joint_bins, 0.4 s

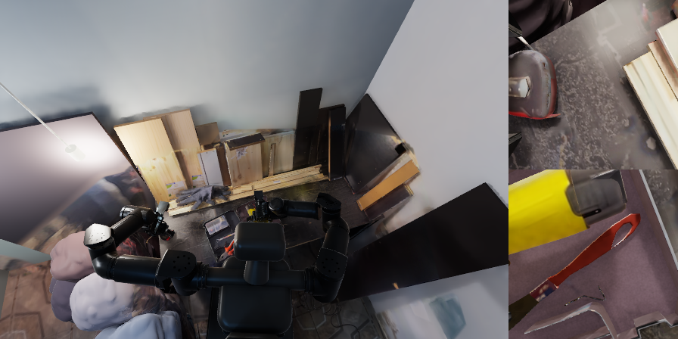R joints -63 -24 100 -90 -143 22 -68, 342 -21 33, 0 0 -100, 12 -99 0, 98. L joints -71 86 -106 -99 93 54 9, 254 491 42, 0 0 -100, -17 -99 0, 85. Camera -95 18 1393, 50 0 -87, 3 -100 2

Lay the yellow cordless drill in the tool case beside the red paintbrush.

130 130 130 133 131 128 132 200 130 124 127 132 128 125 127 205
